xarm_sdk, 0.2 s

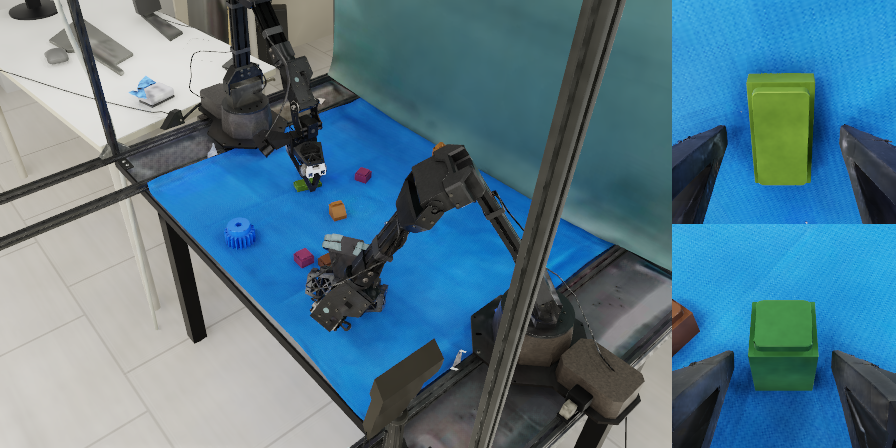R -131 -148 19, 75 49 -43, 55 -84 -1, 52. L -8 188 16, -1 0 -100, 29 96 -1, 58. Camera -711 -804 891, 48 60 -64, 78 -63 0
right.set_servo_cartesian([-131.3, -148.0, 18.9, -179.2, -64.4, 32.3])
right.set_gripper_position(603)
left.set_servo_cartesian([-7.9, 188.2, 15.5, -179.6, -0.4, 163.2])
left.set_gripper_position(675)

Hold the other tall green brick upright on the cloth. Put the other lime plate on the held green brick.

right.set_servo_cartesian([-131.0, -148.0, 18.3, -179.7, -64.4, 32.6])
right.set_gripper_position(601)
left.set_servo_cartesian([-8.0, 188.2, 15.6, -179.6, -0.4, 163.1])
left.set_gripper_position(670)
